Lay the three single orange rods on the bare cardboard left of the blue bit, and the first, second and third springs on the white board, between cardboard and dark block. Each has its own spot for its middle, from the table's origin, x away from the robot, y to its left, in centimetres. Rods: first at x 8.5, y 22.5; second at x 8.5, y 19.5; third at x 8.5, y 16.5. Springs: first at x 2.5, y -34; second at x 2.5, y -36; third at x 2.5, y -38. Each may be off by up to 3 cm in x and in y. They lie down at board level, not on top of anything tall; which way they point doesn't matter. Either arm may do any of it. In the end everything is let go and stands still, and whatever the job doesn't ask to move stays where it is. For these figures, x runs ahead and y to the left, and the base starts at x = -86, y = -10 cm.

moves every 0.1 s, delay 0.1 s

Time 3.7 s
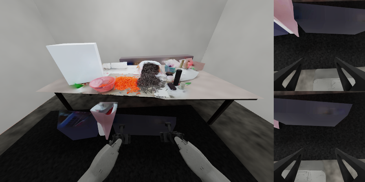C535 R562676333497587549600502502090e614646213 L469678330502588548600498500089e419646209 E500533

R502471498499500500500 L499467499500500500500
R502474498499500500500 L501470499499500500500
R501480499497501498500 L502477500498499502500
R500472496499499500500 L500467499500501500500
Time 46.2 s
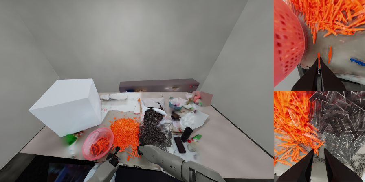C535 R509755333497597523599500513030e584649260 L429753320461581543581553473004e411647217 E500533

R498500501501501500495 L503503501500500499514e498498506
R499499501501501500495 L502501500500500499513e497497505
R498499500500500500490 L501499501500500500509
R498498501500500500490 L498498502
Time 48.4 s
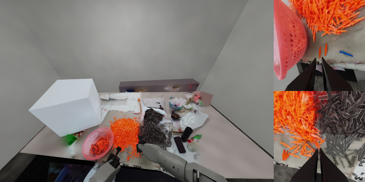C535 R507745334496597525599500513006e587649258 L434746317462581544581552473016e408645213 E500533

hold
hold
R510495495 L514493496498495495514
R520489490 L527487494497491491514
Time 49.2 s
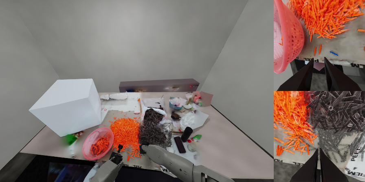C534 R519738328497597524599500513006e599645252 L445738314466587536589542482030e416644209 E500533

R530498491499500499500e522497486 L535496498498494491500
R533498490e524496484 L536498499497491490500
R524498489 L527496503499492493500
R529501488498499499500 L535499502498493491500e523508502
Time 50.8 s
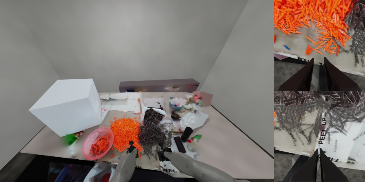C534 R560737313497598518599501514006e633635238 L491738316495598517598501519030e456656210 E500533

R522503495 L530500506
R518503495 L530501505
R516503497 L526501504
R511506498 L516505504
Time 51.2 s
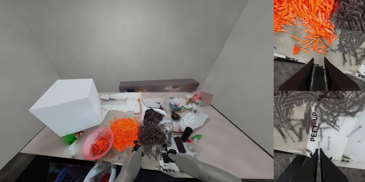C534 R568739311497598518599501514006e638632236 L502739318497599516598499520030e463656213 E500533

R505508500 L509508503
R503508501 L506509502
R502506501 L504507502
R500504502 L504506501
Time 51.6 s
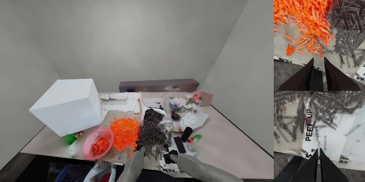C534 R572742310497598517599500514006e638631235 L505742319497599516598500521030e466656215 E500533

R499504502 L505505501
R499505502 L506505501
R500505502 L506505502
R499502502 L505503502
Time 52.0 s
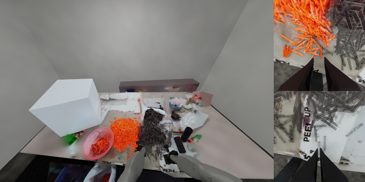C534 R573744310497598517599500514006e638632235 L506745319496599516598500521030e466656216 E500533

R498499503 L503500502e507499499
R497499503 L502499501e506499497
R497498503 L504499500
R497498503 L503499500
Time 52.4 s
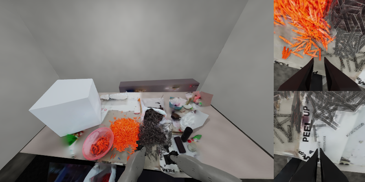C534 R573745310497598517599500514006e638632235 L507745320496598517598500521030e468656217 E500533

R498498502 L502499499
R499499502
hold
L501498501
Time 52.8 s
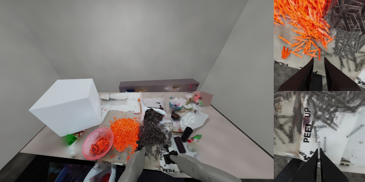C534 R572745310497598518599501514006e637632236 L507745320496599517598500521030e468656217 E500533

hold
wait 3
R499507502 L500508500
R498515504 L500517500501501500500
R497516504499500499500 L498519499
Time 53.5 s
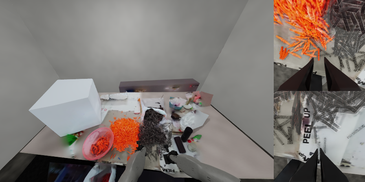C534 R573747311497598518599500514006e636633236 L508747320497599517598499521030e468656217 E500533

R495511503 L497514499
R497506503 L495507503
R500504502 L495504503
R502502500500500499514 L497502502500500501495
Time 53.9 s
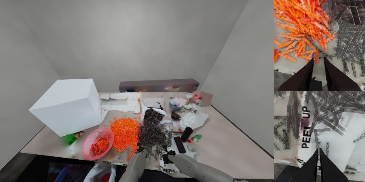C534 R571751312497598517599500514006e633635238 L509752319498599517598499520030e468656219 E500533

R501500500500500500511 L497501501500500501495
R499499500500500500508 L498500501500500500490
L498499501500500500490
L498499501500500500490
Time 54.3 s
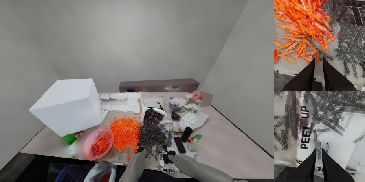C534 R571752312498598517599500514016e632635238 L508753319497599517598499520019e468656219 E500533

L498499501501499501492
L498499501500499500494
L498500500500500500495
L499500499500500500495
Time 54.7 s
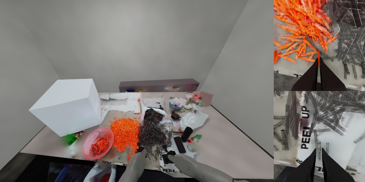C534 R571752312498598517599500514016e632635238 L508752319497598517598499520005e468656219 E500533

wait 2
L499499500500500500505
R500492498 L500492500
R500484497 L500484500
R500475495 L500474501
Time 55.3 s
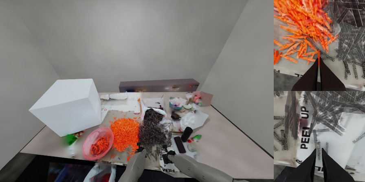C534 R571750313498598518599499514016e633635238 L508751319496598517598500520004e468656219 E500533

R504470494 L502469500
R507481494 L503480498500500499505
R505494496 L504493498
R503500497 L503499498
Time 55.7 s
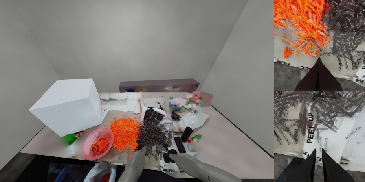C534 R571741312498598519599500514016e638632236 L507742321496598518598500520000e468656216 E500533

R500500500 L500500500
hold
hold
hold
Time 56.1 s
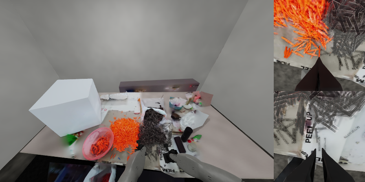C534 R572742312498598518599499514016e638632236 L507742321496598518598500520000e467656216 E500533

hold
L502501501500502500530
L502504503500504500530
L501506504500505501521
L499504507500505501500
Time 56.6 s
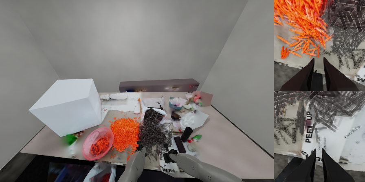C534 R572742312498598518599499514016e638632236 L508744319498599517599499517028e467656217 E500533

L499501508500503501500
L499499505
L500499502
hold
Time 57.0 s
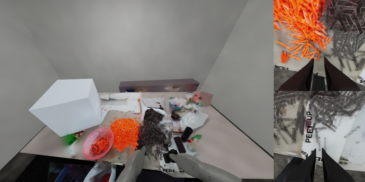C534 R572742312498598518599499514016e638632236 L508745322498599517599500514029e466656220 E500533

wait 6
L499507500
L498516501501500500500
L497517500
L496512502
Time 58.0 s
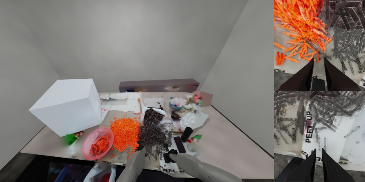C534 R572742312498598518599499514016e638632236 L508750321498599517599500513029e466656221 E500533

L497506503
L498503503
L500501502500500499495
L500500501500500499495
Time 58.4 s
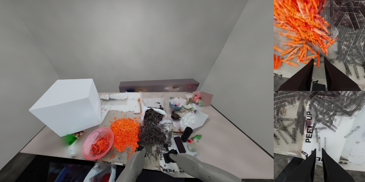C534 R572742312498598518599499514016e638632236 L507753321498598517599500513029e466656222 E500533

L499499501500500500490
L500499502501500499490
L501499501501500499490
L503499502501500498492
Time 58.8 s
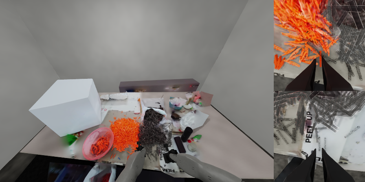C534 R572742312498598518599499514016e638632236 L506753321496598517599502513015e465656222 E500533

L504499502500499498493
L504500502500499498495
L505500502501499498495
L506500502
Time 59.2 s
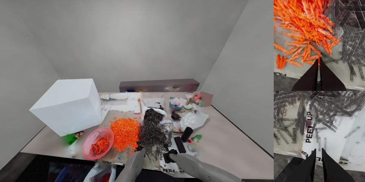C534 R572742312498598518599499514016e638632236 L505753321495598517599503512004e465656222 E500533

L505500502
L505500502501499498505
L505492502
L505484502
L504475501
L503469502
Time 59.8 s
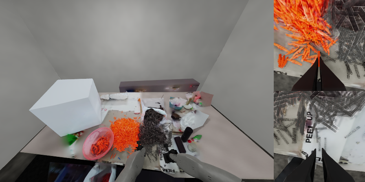C535 R567746309498598518599499514016e634636233 L502753320496598518599501513004e461660219 E500533

L503480499
L504493498
L502499498
L501499498
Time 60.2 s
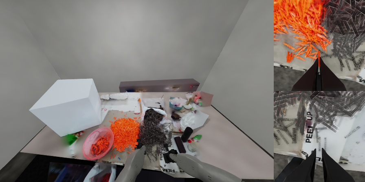C535 R567746309498598518599499514016e634636233 L502746321497598519599501513004e461660217 E500533

L501499498
L501499499
hold
hold
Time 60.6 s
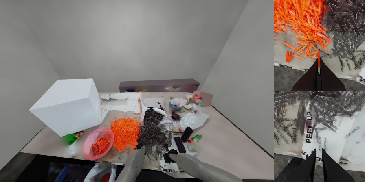C535 R567746309498598518599499514016e634635234 L502746320497598518599501513004e460660216 E500533

hold
R492493503501496500524 L488492497501503501500
R483487506501492500524 L475485494501506503500
R484487507501493500514 L473487495501505503500
R478489512501493501500 L465494496502506505500
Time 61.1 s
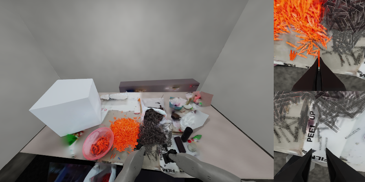C535 R565744309498598518598498520039e633635235 L500742319497598519600501508004e456660214 E500533

R475491513501491501500 L464494496502509506500
R475493512501491501500 L466494496502509506500
R474495514501491501500 L461497498502509507500
R475497515500490500500e489497526 L460499498503511507500e450489505
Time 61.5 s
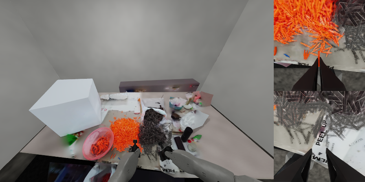C535 R556741313495598518595500531039e630636240 L488741317493597521600507497004e444658212 E500533

R478497513500492500500e491496526 L464499498503510506500e452488507
R476494519501492501500 L458499500503509507500
R476495522502491501500 L454496504504510507500
R479498516501491500500 L461496505504509506500
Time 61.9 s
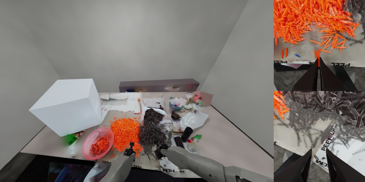C535 R547741318492598517590500543039e626636248 L475743313490596524597515483004e428654213 E500533

R475498512501492501500 L461497502503509507500e455479512
R473498515501492501500e485494528 L459498500503510507500e453476514
R477498513500493500500e486492529 L466496502503510506500
R477497519501496501500 L455496507503506506500
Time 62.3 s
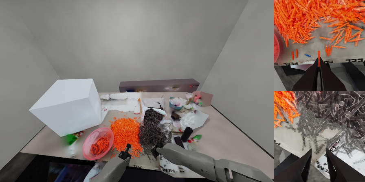C535 R539743320490598515585500553039e620636256 L464743311487595529593522470004e413648216 E500533

R478498522 L461498507502503504500
R480503514 L469501502501503502500e473481511
R483505505 L478501500501502502500e477482512
R489507502e490496513 L482503504
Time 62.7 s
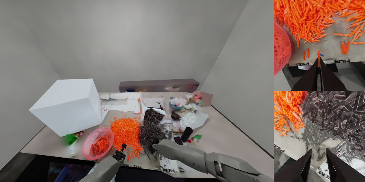C535 R531743327489598516584500555039e614635262 L452743311485594532590526465004e403642218 E500533

R495508502e493494513 L482503512
R498504507 L488505511
R497501510 L493505505e495494510
R496503504 L494505503e494493511
